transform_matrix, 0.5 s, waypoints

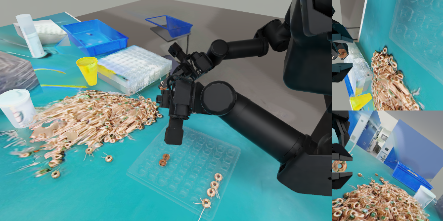R 414 53 147, 40 90 -14, 46 -34 -82, 20. L 360 142 149, 52 -62 -59, 84 50 22, 37. Camera 110 691 590, 33 -71 -63, -91 -42 0
right matrix: 0.788 0.464 0.405 0.414 -0.265 -0.338 0.903 0.053 0.556 -0.819 -0.143 0.147; gripper: 0.020
left matrix: -0.154 0.839 0.522 0.360 0.612 0.495 -0.617 0.142 -0.776 0.224 -0.590 0.149; gripper: 0.037

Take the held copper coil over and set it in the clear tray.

right matrix: 0.868 0.262 0.422 0.386 -0.433 -0.017 0.901 0.095 0.243 -0.965 0.099 0.157; gripper: 0.008
left matrix: -0.150 0.843 0.517 0.373 0.611 0.490 -0.622 0.120 -0.777 0.223 -0.589 0.154; gripper: 0.038
